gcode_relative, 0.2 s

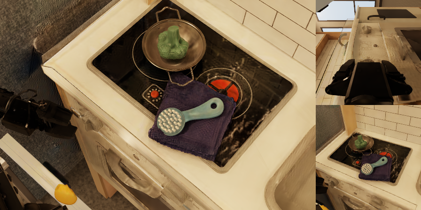R 159 162 -59, 36 -93 -3, -1 3 -100, 51. Camera 16 -158 612, 35 30 -89, 65 -76 0

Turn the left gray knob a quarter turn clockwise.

G91 G1 X-0.2 Y-0.3 Z-1.8 A-0.5 B0.0 C0.0 S51.3
